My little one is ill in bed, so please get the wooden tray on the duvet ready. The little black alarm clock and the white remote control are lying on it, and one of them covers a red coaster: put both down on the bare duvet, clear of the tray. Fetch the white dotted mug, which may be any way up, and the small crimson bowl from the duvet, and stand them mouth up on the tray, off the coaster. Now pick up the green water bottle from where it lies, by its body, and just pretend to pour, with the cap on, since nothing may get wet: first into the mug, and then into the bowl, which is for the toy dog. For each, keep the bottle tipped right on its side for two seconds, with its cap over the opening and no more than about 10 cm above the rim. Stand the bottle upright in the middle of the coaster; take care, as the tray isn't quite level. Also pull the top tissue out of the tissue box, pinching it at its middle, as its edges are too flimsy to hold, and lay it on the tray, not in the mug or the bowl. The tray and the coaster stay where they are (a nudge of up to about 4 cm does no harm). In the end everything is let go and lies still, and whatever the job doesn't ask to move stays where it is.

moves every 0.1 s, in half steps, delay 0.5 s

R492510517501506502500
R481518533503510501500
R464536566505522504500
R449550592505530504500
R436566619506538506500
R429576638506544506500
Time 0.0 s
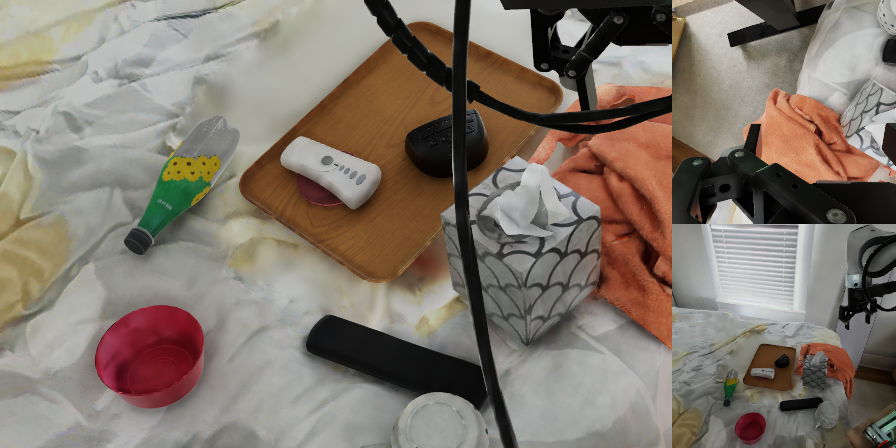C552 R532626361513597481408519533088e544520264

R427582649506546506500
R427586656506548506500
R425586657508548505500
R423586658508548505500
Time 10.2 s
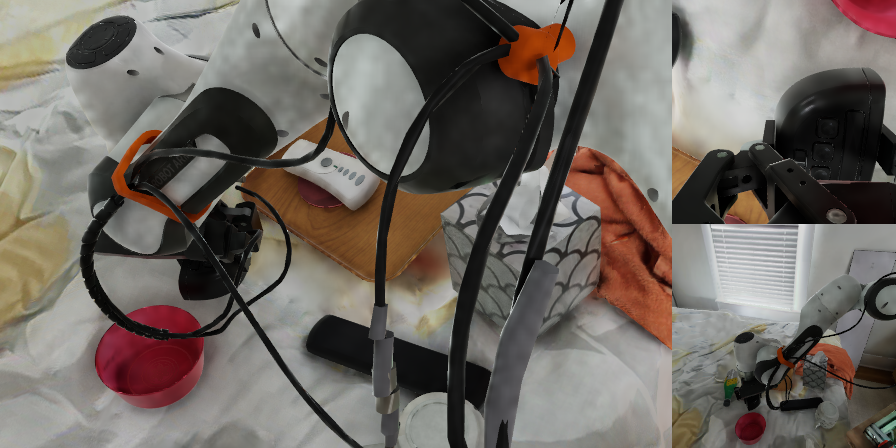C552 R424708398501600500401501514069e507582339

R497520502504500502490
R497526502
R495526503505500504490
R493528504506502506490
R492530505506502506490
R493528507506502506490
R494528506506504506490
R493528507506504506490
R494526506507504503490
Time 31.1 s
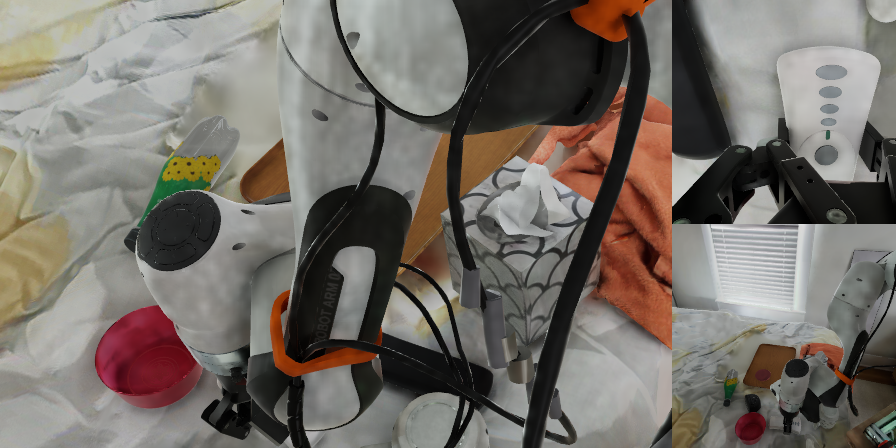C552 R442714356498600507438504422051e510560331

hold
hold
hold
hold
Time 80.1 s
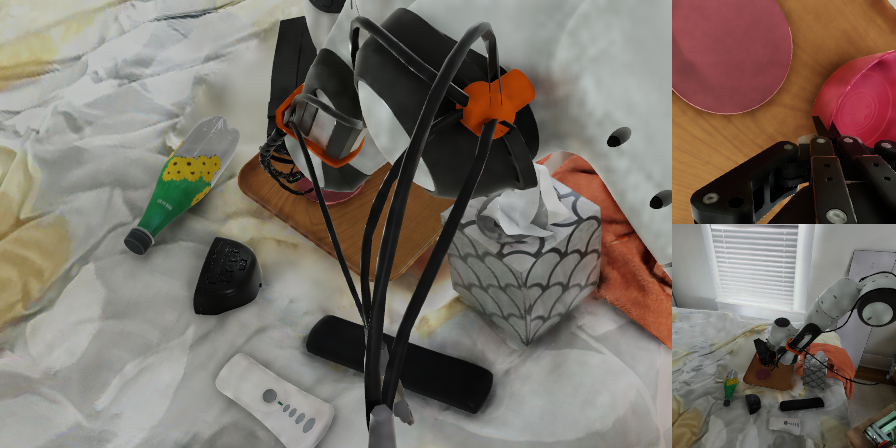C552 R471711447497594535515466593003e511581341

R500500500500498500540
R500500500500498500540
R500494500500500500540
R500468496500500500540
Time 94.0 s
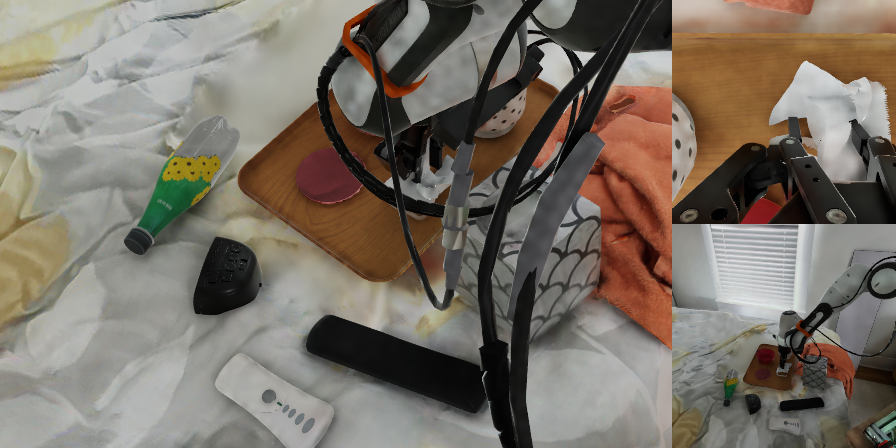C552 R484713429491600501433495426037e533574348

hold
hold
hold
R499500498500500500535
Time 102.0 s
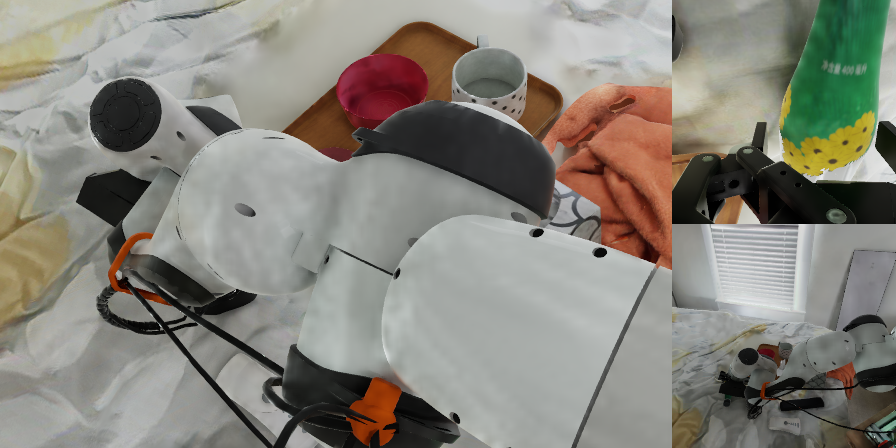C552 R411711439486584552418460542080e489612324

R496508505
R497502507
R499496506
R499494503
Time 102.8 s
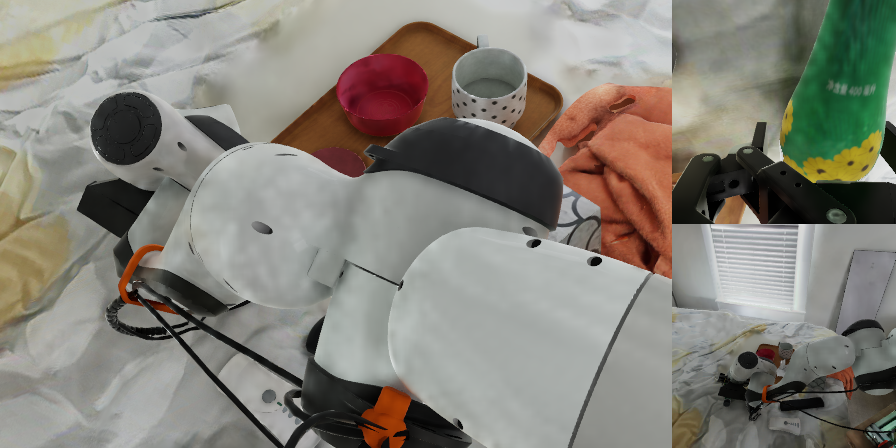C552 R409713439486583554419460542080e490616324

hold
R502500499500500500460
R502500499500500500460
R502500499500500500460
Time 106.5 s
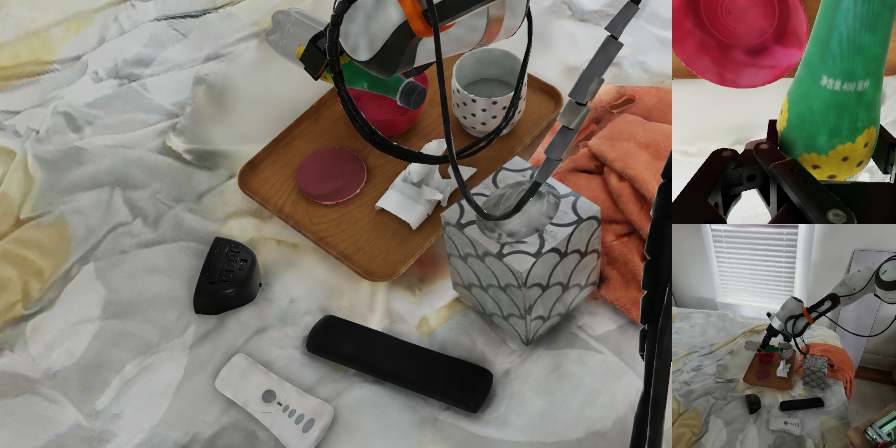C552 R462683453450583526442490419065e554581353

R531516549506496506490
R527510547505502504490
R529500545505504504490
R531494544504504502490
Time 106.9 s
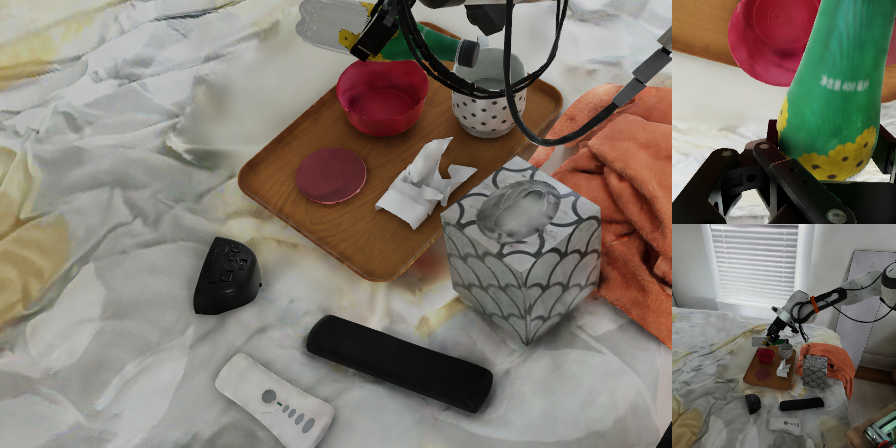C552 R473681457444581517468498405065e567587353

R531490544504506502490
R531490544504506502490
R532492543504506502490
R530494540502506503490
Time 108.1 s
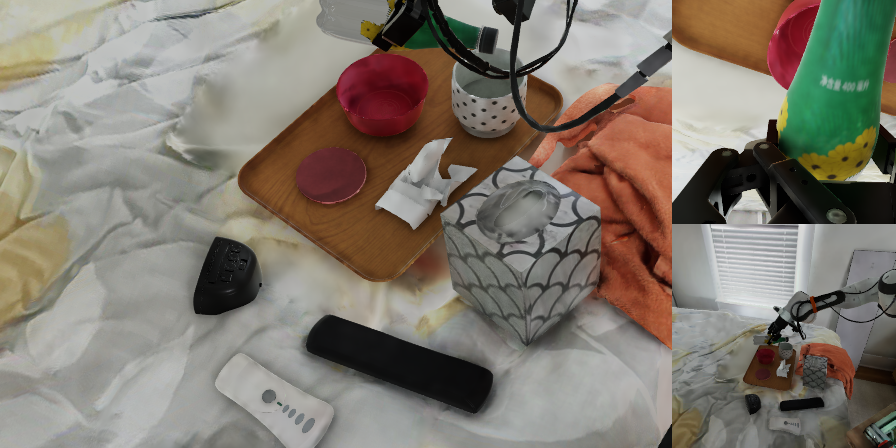C552 R478684463442579519470500405065e568594353

R501498494
R502500496
R502500496
R502500496
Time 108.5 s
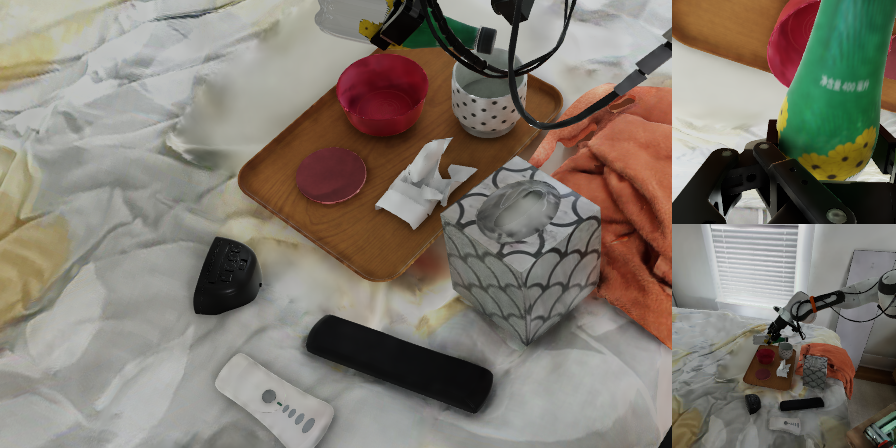C552 R477684463441579519469499405065e568594354

R502500496
hold
hold
R503498498
R503496501
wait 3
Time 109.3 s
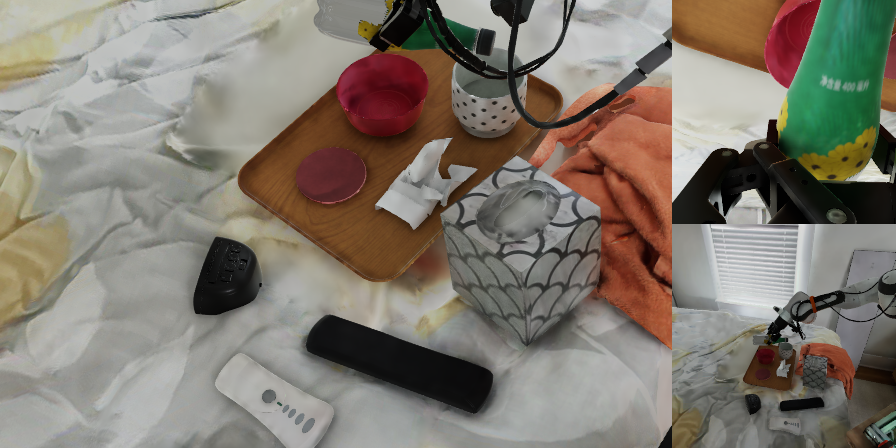C552 R477684463441578518470499405065e568594353

hold
hold
hold
hold
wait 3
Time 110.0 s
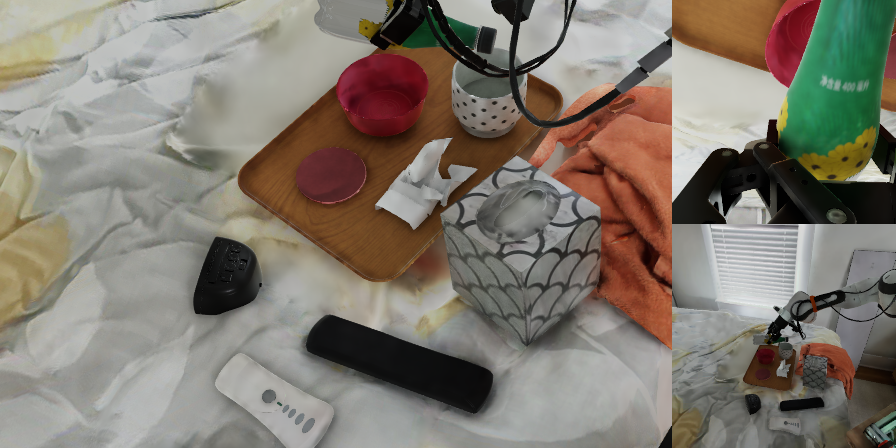C552 R477683463441579518470499405065e568593353

hold
R491498496505494497490
R480494491510490496490
R459492484518478495490
R442492480527470494490
R423494476536462496490
R410496474541456497490
R402498473545454500490
R398498475547452503490
R398500478548452508490
R398502478545452511490
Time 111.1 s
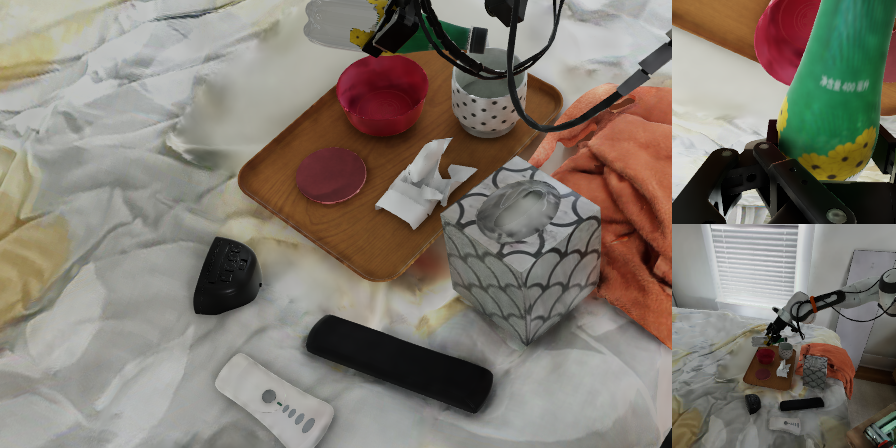C552 R472683459440578517483508402065e567593353

R408510486542458514490
R418516491537464514490
R439530501529476512490e473564503
R455538512521486510490e471558502
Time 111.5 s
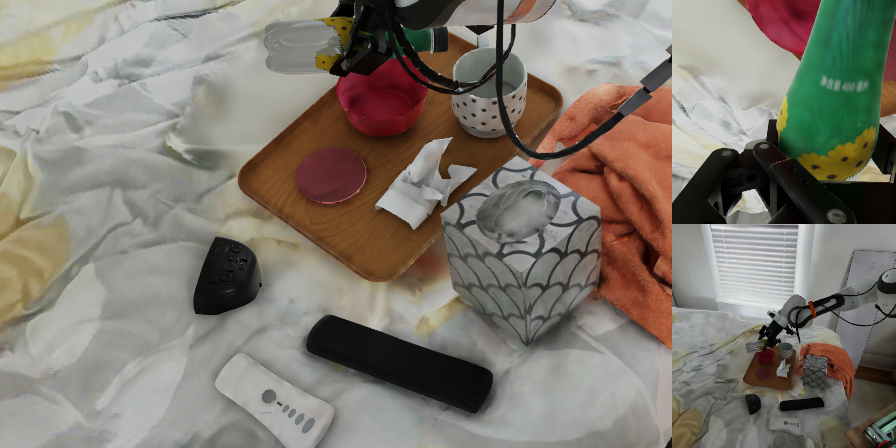C552 R458682452438576517508528404065e565595354

R471534521515496509490
R480528525510500508490
R486518526509502506490
R486510526506504506490e477520501
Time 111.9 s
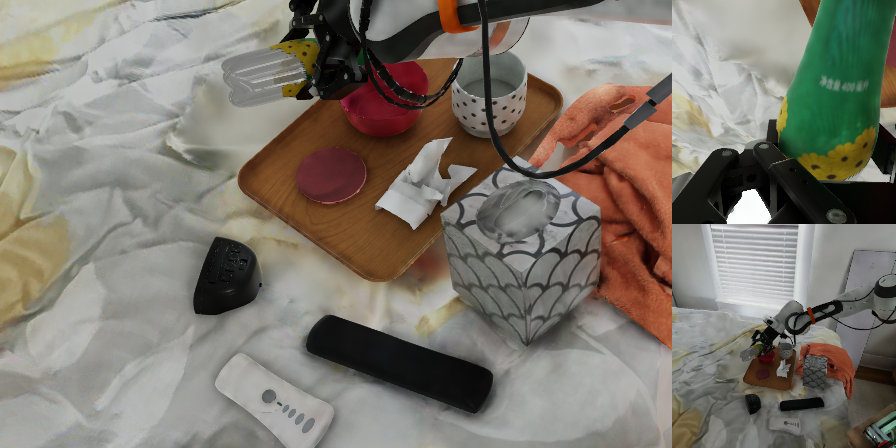C552 R447684447431571514527543414065e563600354

R486504526506504506490
R485504524505504504490
R485504521505504504490
R487504520504504502490
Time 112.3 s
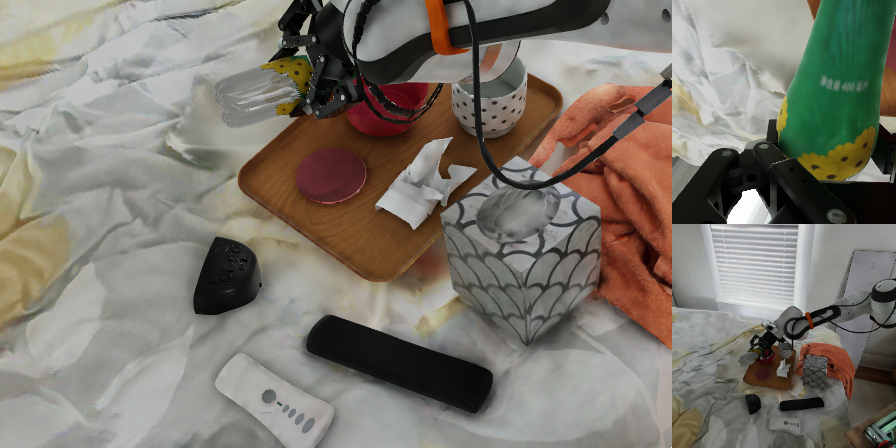C552 R446688446430570514529547417065e562604355

R487504518504504502490
R490506511
R494506506
R499504503
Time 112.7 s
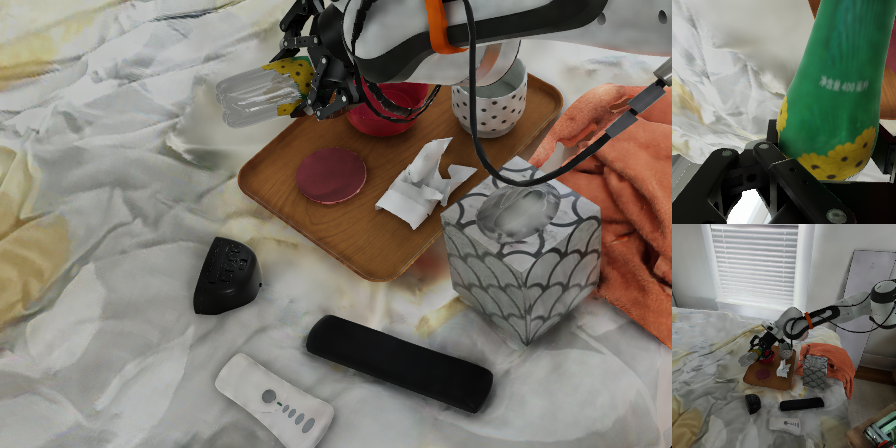C552 R445688447429569515529548417065e561605355

hold
R504498500
R502496499
R501496497
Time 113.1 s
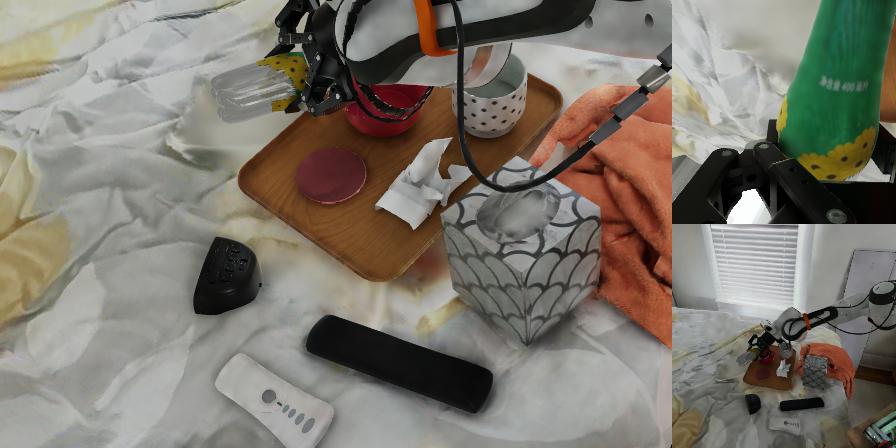C552 R443689449429568517527549417065e559606355

R500496496
R500496496
R500496496
R500496496
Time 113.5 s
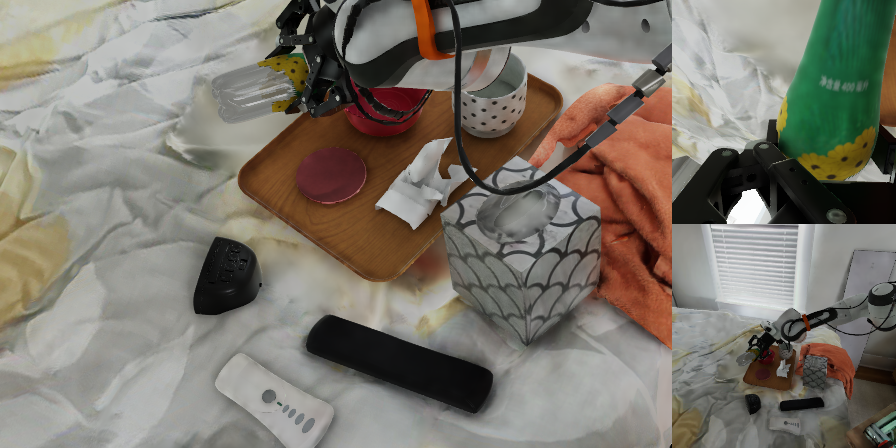C552 R444689450429568518527549417065e559607355

R500496496
R500496496
R502496496
R502498496
R502498496
R503498498
R503498498
R504498500
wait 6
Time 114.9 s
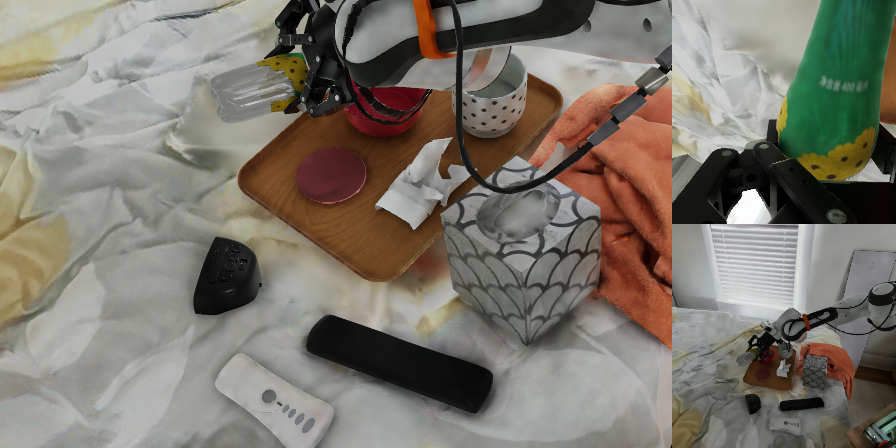C552 R444689449428567517526549417065e559606355

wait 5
R503490498503500493490
R505478497506500487490
R509478492511504472490
R515480490515506457490
R519486488521510444490
R517484486526512436490
R519480488528514432490
R520474490531514433490
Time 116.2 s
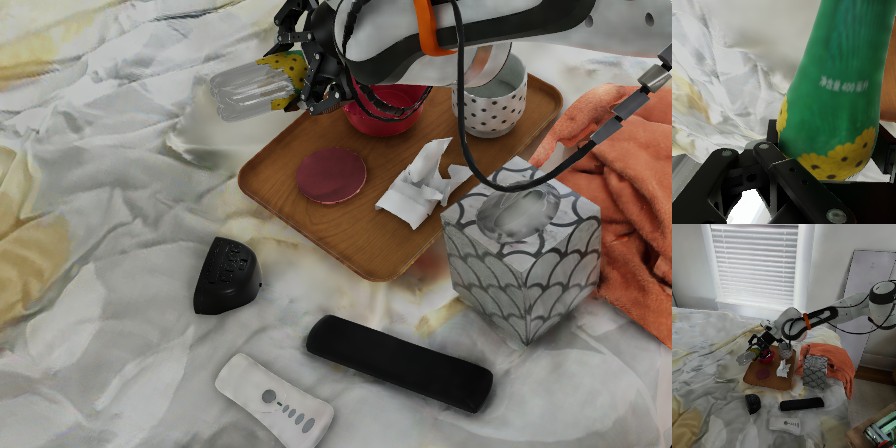C552 R444687449429569517529550418065e558603355

R521470489531512433490
R522474486531512433490
R524480482528512432490
R523484480528510432490
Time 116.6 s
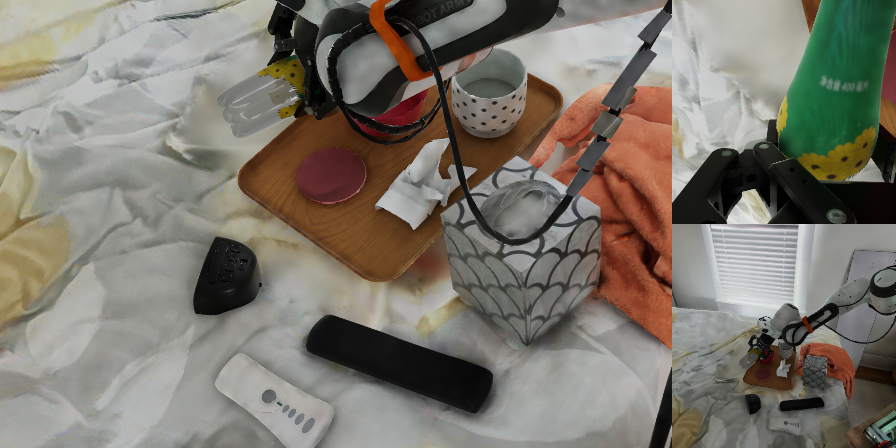C552 R447689446450583524540547422065e550588354

R519488478525510432490
R516492480525508432490
R511492484525508432490
R507494488525506432490
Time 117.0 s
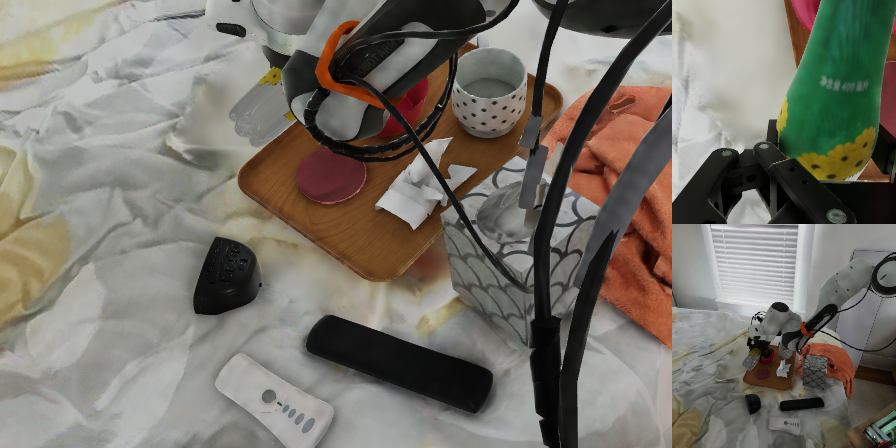C552 R451686444486591540554541426065e529572346

R504496491525504432490
R498502494525504432490
R493518497524502437490
R489530502521502444490
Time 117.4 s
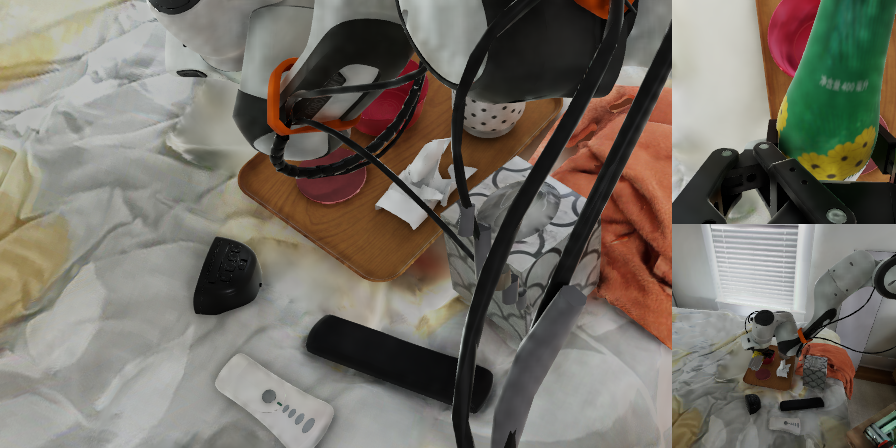C552 R456684440520586548562527426065e515568338

R485548507518498458490
R483558511514496467490
R483554514510494479490
R484544515507496486490
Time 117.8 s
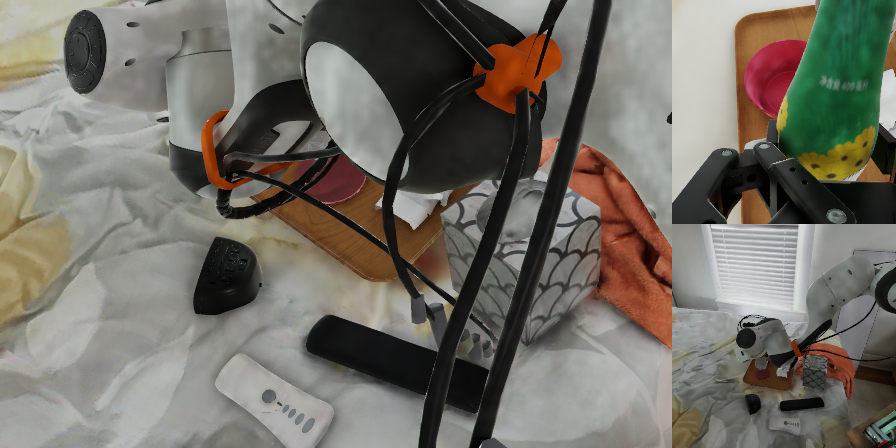C552 R460681437546572552565513425065e505571333

R483528514505494490490
R480514510506494491490
R480508506505494492490
R481508503504494491490
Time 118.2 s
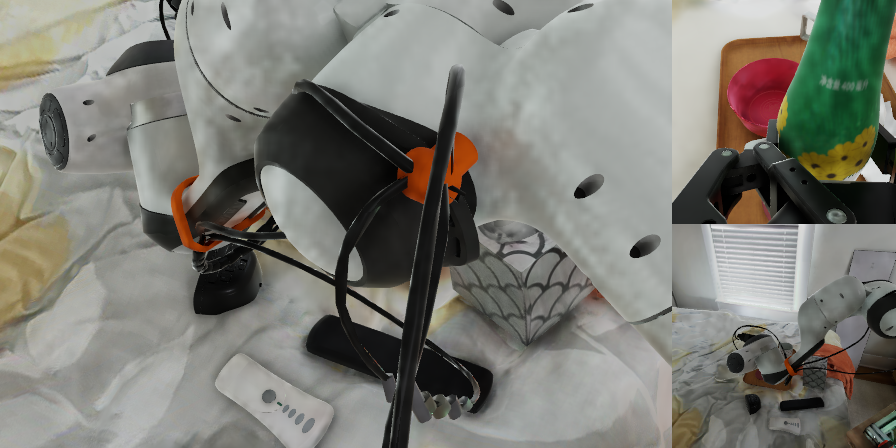C552 R461686435559559555565505425065e497582331

R482510502504494491490
R483512499504494491490
R483514499503494493490
R487510499501496494490
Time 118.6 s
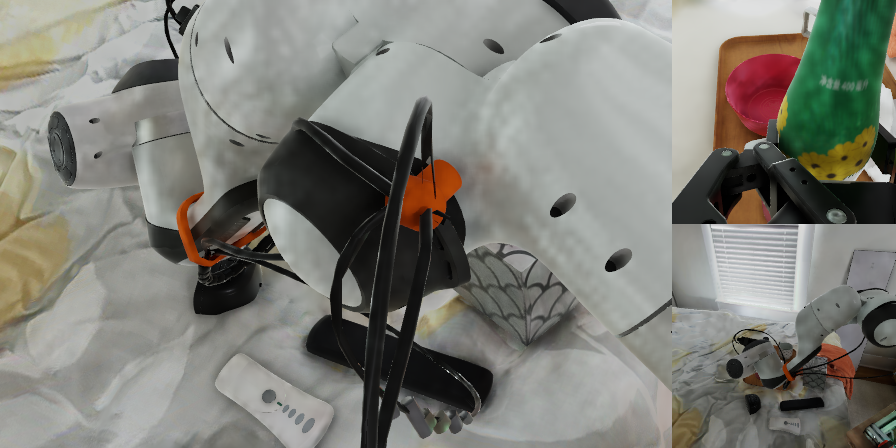C552 R461689437560557556565505424065e496588331

R494504502
R500498504
R503494505
R505494504
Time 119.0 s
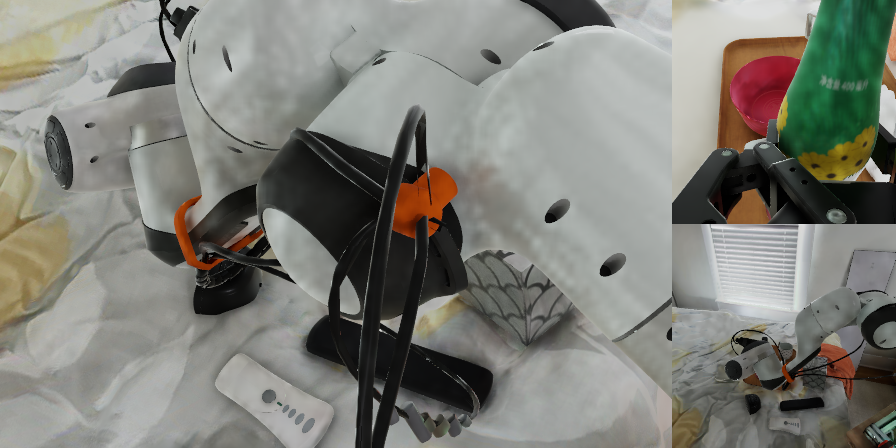C552 R460690437561555557567504426065e495590331

R504498500
R503500498
R503502498
R503502498
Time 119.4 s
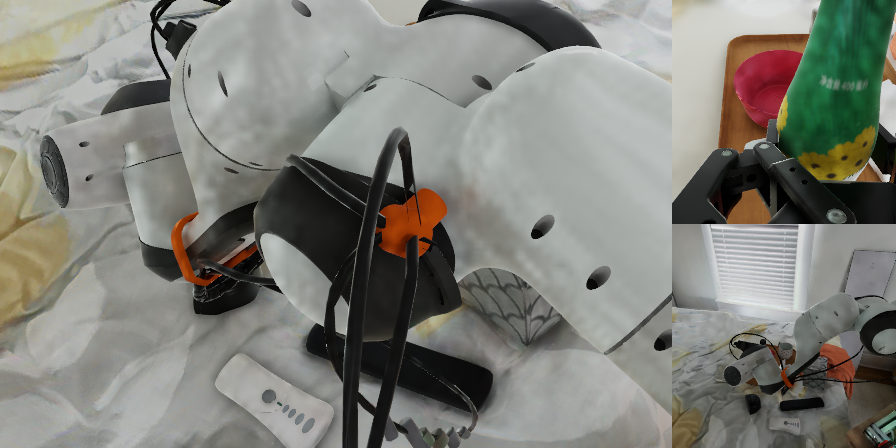C552 R458691436561553558567503426065e494592330

R503502498
R502502496
R502502496
R501502494
R501502494
R500500496
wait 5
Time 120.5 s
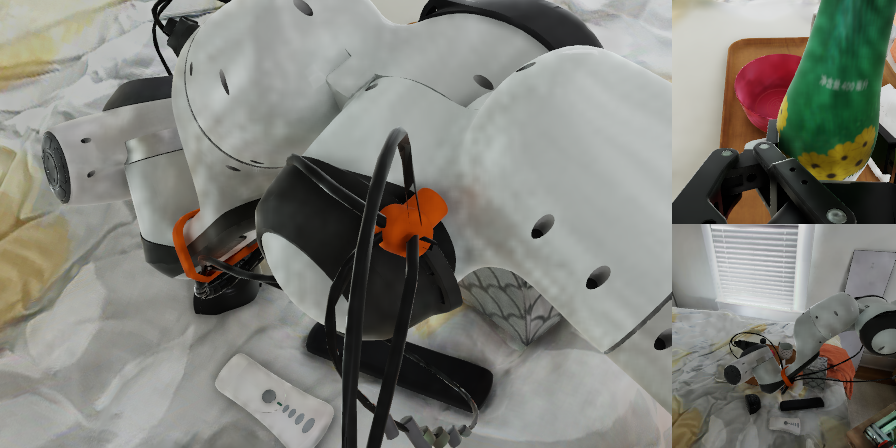C552 R459691437562553558567503426065e494592330

hold
hold
hold
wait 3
R498508501
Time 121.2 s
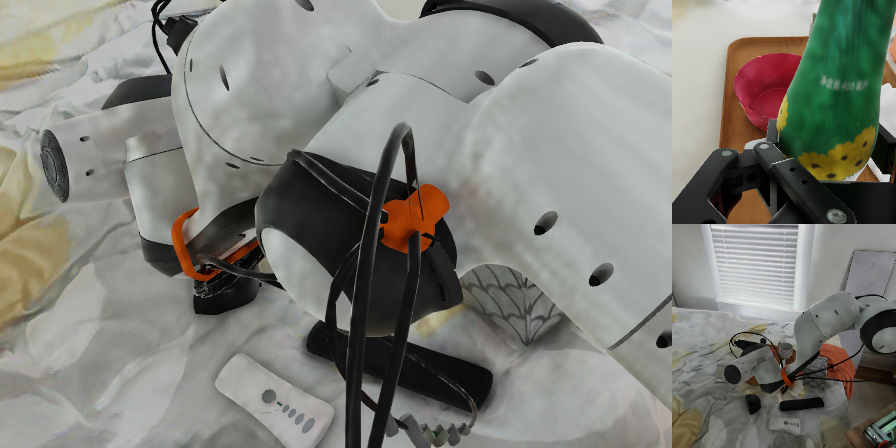C552 R459690437561554558567503426065e494592330

R497514499502500499490
R497522499
R496530500503500498490
R496534500
R494536502506500498490
R492530505506500498490
R487526509507500500490
R486520511507500500490
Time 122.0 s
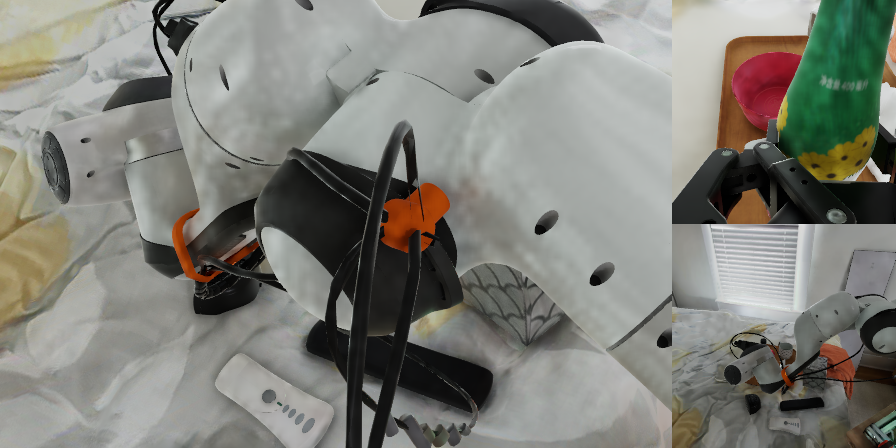C552 R459691436562554558567502426065e494592330

R486518511507500500490
R486518511507500500490
R487518509507500500490
R487516509507500500490
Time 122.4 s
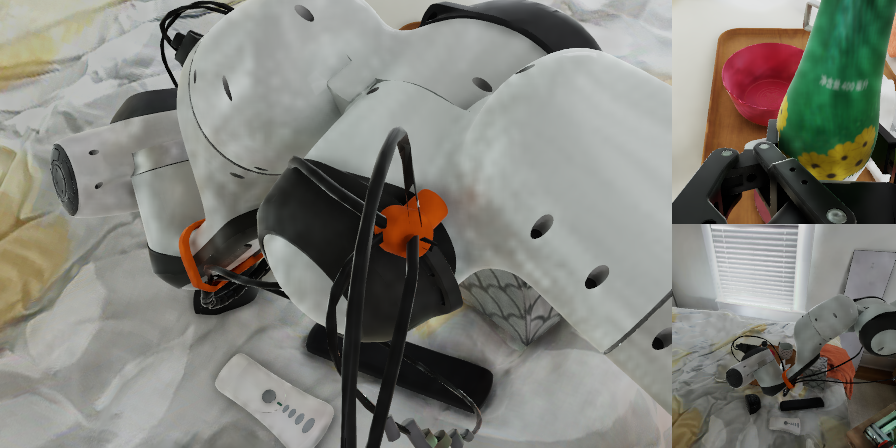C552 R460695435562554557567500426065e494593330

R487516509507500500490
R487516509507500500490
R487516509507500500490
R487512509507500500490
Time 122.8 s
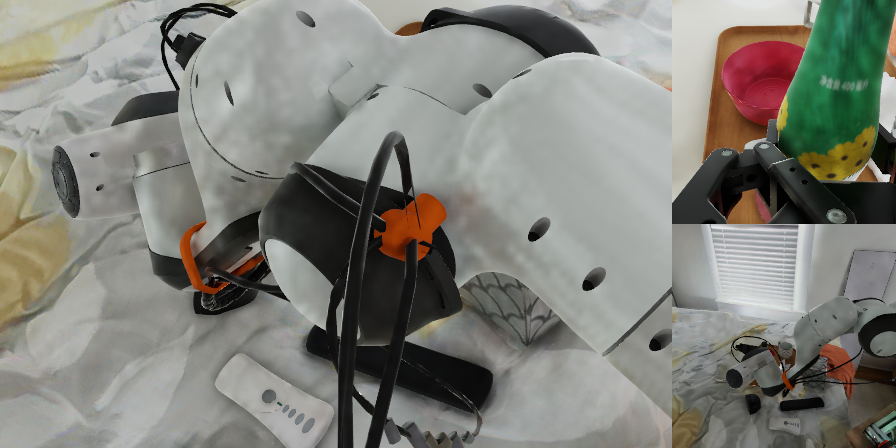C552 R460695435562554557567501426065e494594331

R489508509507500500490
R489506509507500503490
R490506511505498504490
R491504513503498505490
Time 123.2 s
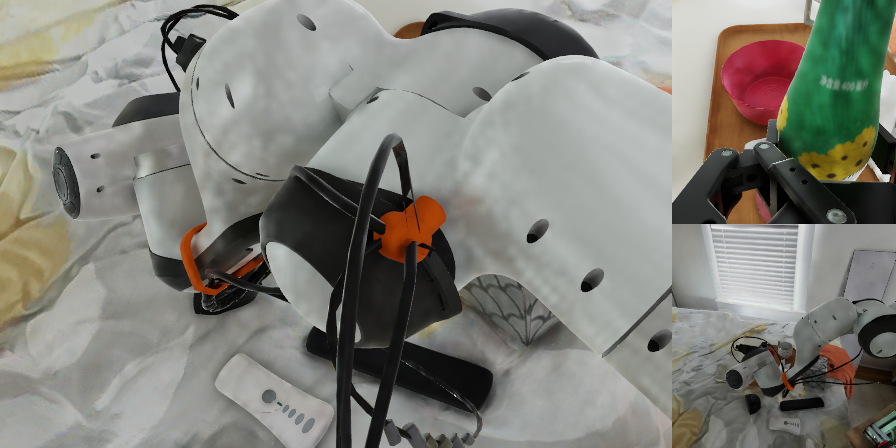C552 R460696435562553557567501426065e494595330

R493504512503498505490
R493502512503498505490
R493502512503498505490
R496500505503498505490
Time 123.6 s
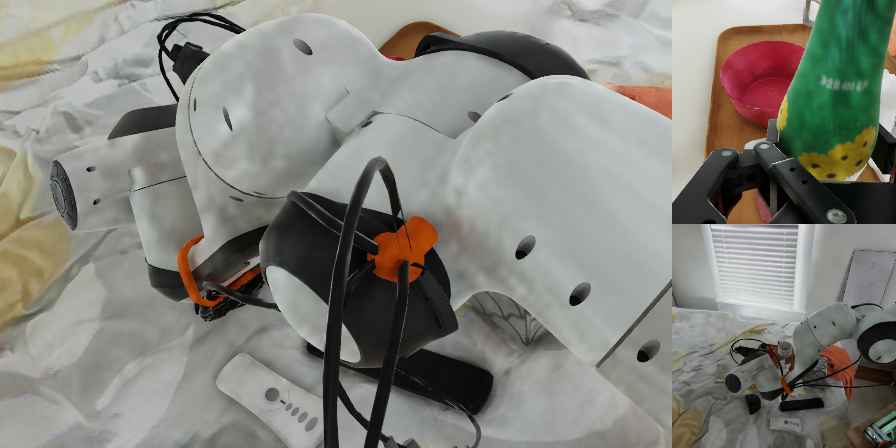C552 R459697435564551558567501426065e493598330

R498496501503498505490
R498496501503498505490
R498496501503498505490
R498496501502498506490
R498496501502498506490
R498496501502498506490
R498498501502498506490
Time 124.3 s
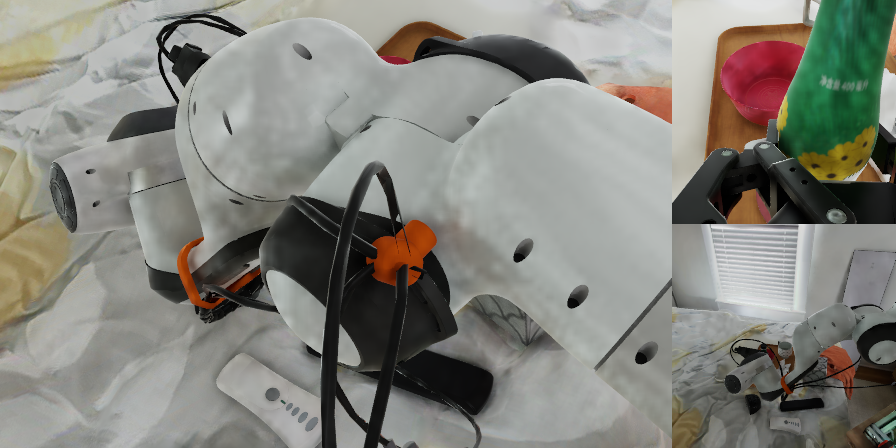C552 R459697435564551558567501426065e493599330

R498496501502498506490
R498496501502498506490
R498496501502498506524
R498498501502498506524
R498498501502498506524
R503496501500498504517
R506496498499500503508
R510494496
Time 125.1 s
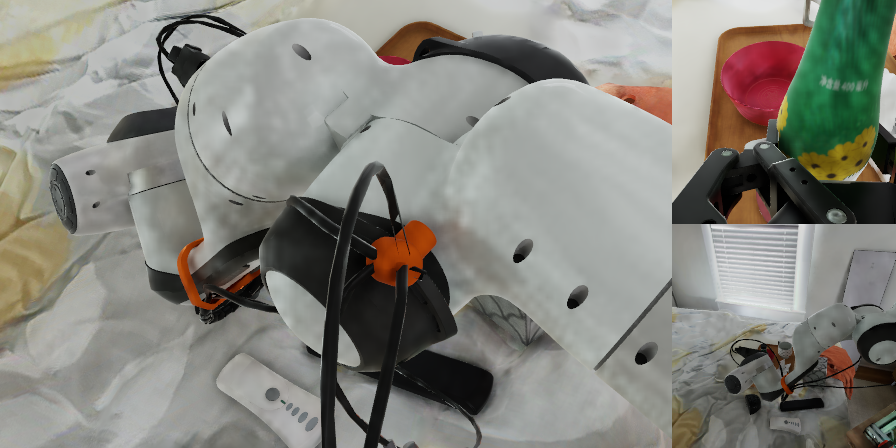C552 R459697435564550558567501426064e493599330

R508492497
R505492497
R503496498
hold
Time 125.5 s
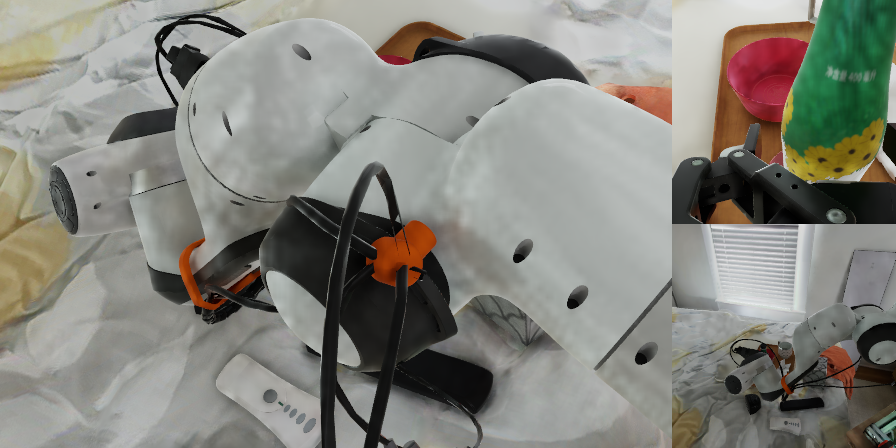C552 R458698436562551559567504426088e493598330

R502504499
R501506497
R492498491
R483490485
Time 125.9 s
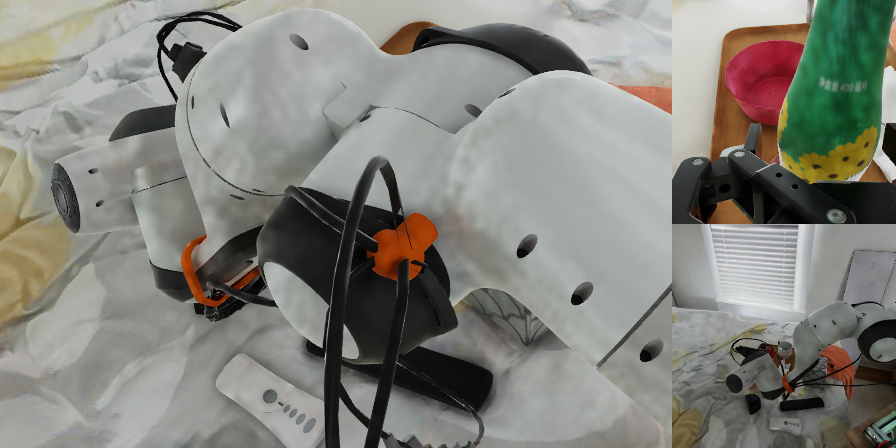C552 R459696435562551559567504426088e493597330

R465474468
R451460453
R437438436
R429422422
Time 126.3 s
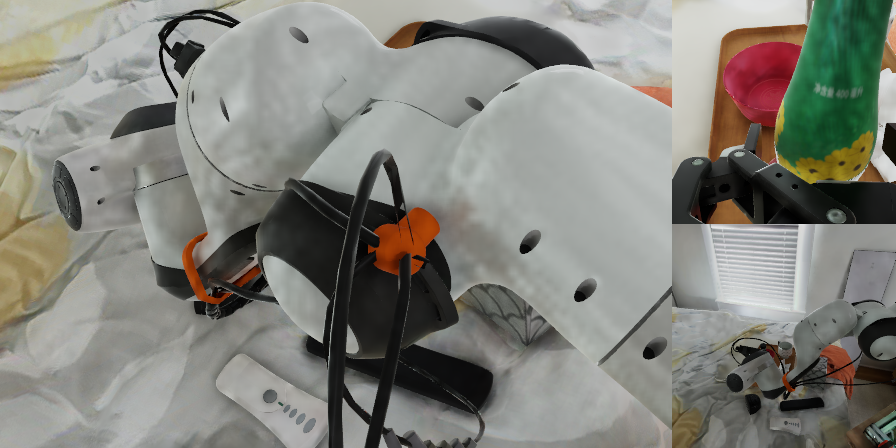C552 R459696435562551559567503426088e493596330

R438400426
R452386433500504496500
R474388448498506497500
R490396462497506495500
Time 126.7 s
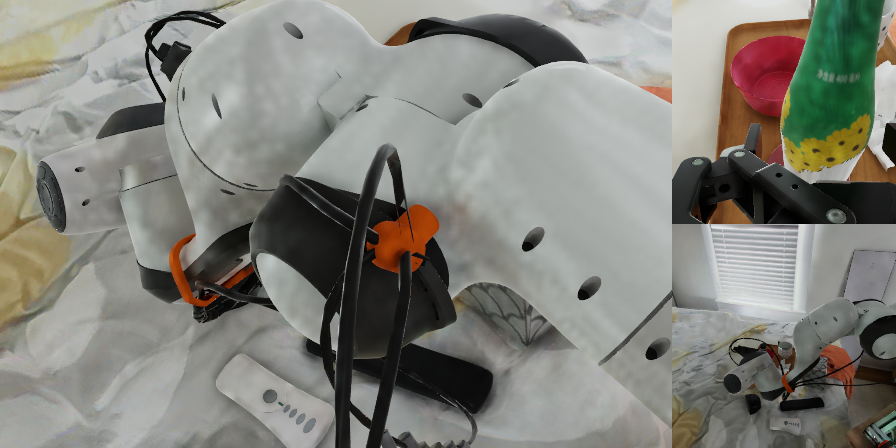C552 R453693432560553560568505427088e492593328

R501418471495506496500
R505438475494504494500
R507460477493502493500
R505476478491502494500
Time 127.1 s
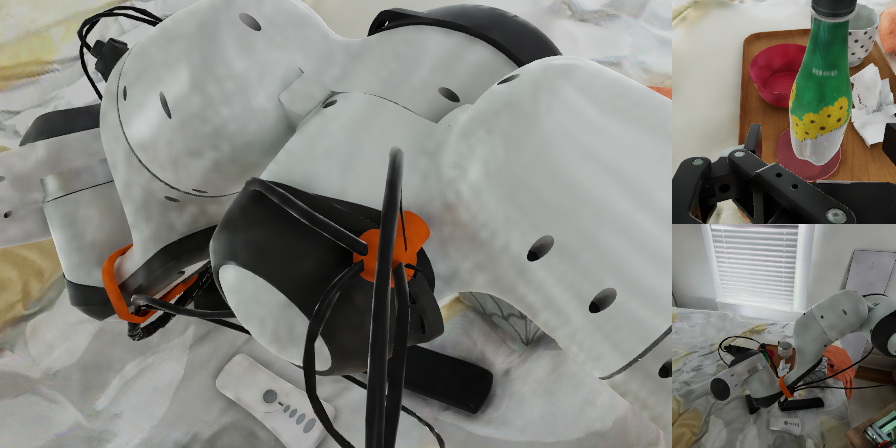C552 R443678423560551561569506428088e489585323

R506488480491502494500
R505494482494504494500
R506496484494504494500
R505496485494504494500
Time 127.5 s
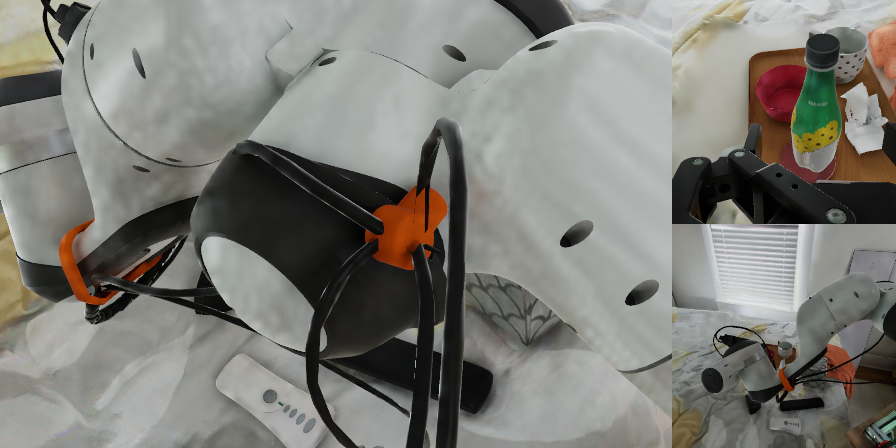C552 R441667421560551561568508427088e490578321

R503496486494504494500
R503496486494504494500
R500496488495502496500
R496496493
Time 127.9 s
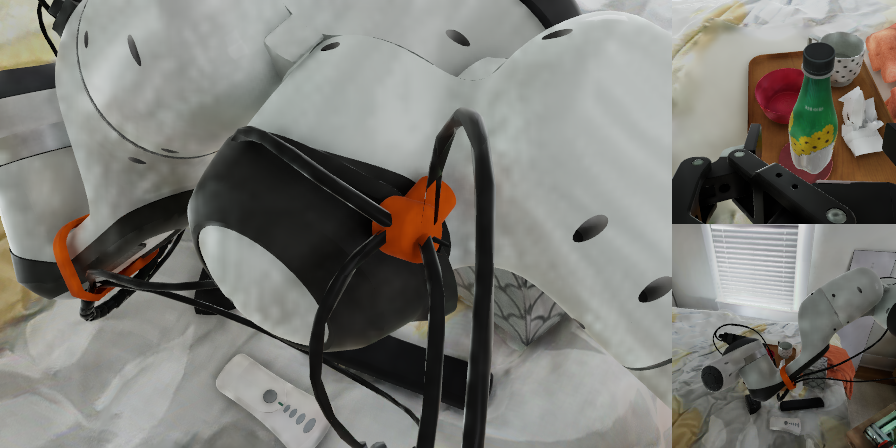C552 R442665421560551561568507427088e490576321

R496496498
R498498504
R499500506
R500502504
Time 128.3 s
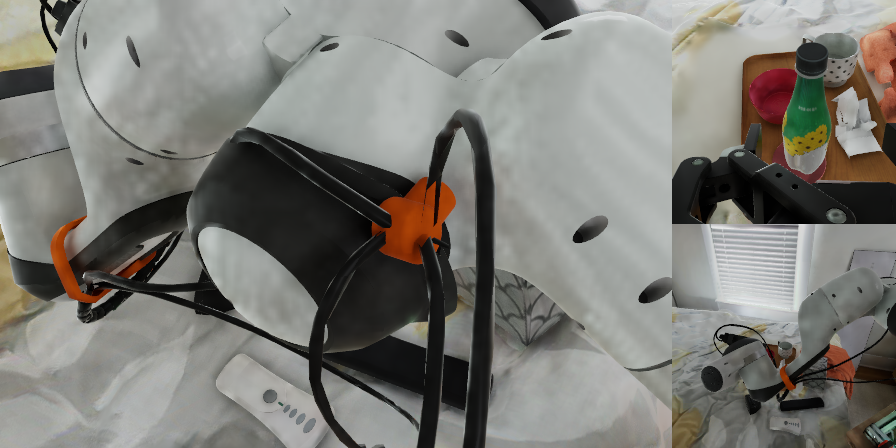C552 R443665419562551560568504426088e490576321

R500504504
R500504504
R500504504
R499504503
